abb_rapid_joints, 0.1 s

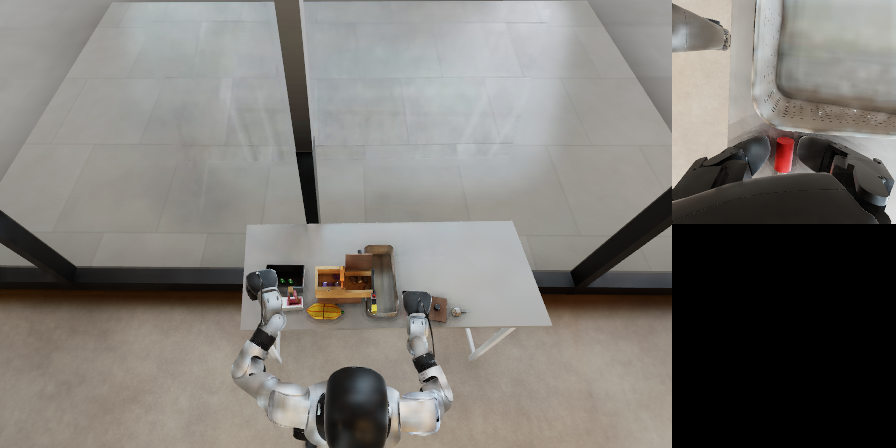R joints -15 -27 24 4 -68 26 21, 330 -181 8, -3 4 -100, 98 18 -2, 21, tips -19 85 123, -18 114 115, -53 60 56. L joints -28 48 -26 -5 67 45 -54, 327 268 110, -8 18 -98, 98 19 -5, 37, tips 3 60 128, 3 104 132, 42 40 58. Camera -97 22 1204, 53 4 -85, 5 -100 -1
T_ROB_R: MoveAbsJ [-15.4,-27.3,24.3,4.3,-68.0,26.3,21.4], vmax, fine, tool0;
T_ROB_R: g_MoveTo 21.0;
T_ROB_R: Set_thumb [-19.4,84.9,122.7];
T_ROB_R: Set_index [-17.8,113.5,115.0];
T_ROB_R: Set_middle [-53.3,59.9,56.4];
T_ROB_L: MoveAbsJ [-28.0,48.2,-25.5,-5.3,67.0,45.3,-53.8], vmax, fine, tool0;
T_ROB_L: g_MoveTo 37.0;
T_ROB_L: Set_thumb [3.4,59.7,128.2];
T_ROB_L: Set_index [3.3,104.5,132.2];
T_ROB_L: Set_middle [42.3,40.3,58.5];

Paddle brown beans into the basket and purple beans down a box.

T_ROB_R: MoveAbsJ [-15.6,-28.1,24.0,2.1,-68.3,26.8,23.8], vmax, fine, tool0;
T_ROB_R: g_MoveTo 32.6;
T_ROB_R: Set_thumb [-19.7,83.9,123.0];
T_ROB_R: Set_index [-18.1,114.7,115.4];
T_ROB_L: MoveAbsJ [-28.7,44.7,-34.7,-1.8,79.1,49.7,-53.9], vmax, fine, tool0;
T_ROB_L: g_MoveTo 35.6;
T_ROB_L: Set_thumb [3.2,60.4,128.1];
T_ROB_L: Set_index [3.1,103.8,132.0];
